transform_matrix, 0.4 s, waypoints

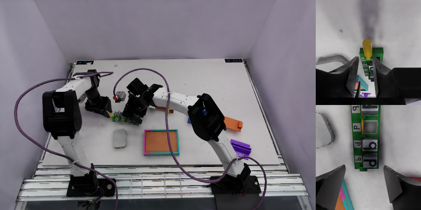R 327 127 56, 11 54 -83, 98 -21 0, 74. L 350 274 51, -4 -1 -100, 97 -25 -4, 30. Camera -172 7 881, 56 1 -83, -2 -100 -2
right matrix: 0.179 0.977 0.114 0.327 0.813 -0.212 0.542 0.127 0.553 -0.004 -0.833 0.056; gripper: 0.074
left matrix: 0.245 0.969 -0.040 0.350 0.969 -0.246 -0.015 0.274 -0.024 -0.035 -0.999 0.051; gripper: 0.030

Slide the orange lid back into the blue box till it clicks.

right matrix: 0.210 0.961 0.180 0.316 0.753 -0.277 0.597 0.026 0.623 0.011 -0.782 0.105; gripper: 0.072
left matrix: 0.776 0.626 0.075 0.354 0.628 -0.756 -0.184 0.183 -0.058 0.190 -0.980 0.108; gripper: 0.050
